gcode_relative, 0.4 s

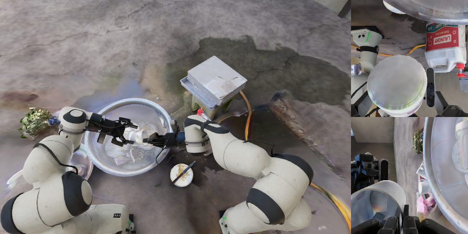R 363 149 334, 11 97 -23, -4 -23 -97, 5. L 376 194 378, -15 -92 -37, 99 -14 -7, 88. Camera -110 9 1282, 55 -2 -84, -4 -100 0

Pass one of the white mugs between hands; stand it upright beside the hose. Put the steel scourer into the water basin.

T1 G91 G1 X-5.9 Y-42.9 Z-4.6 A-2.9 B0.2 C0.2 S0.3
T2 G91 G1 X6.6 Y36.3 Z4.2 A0.9 B-0.4 C-1.3 S87.8
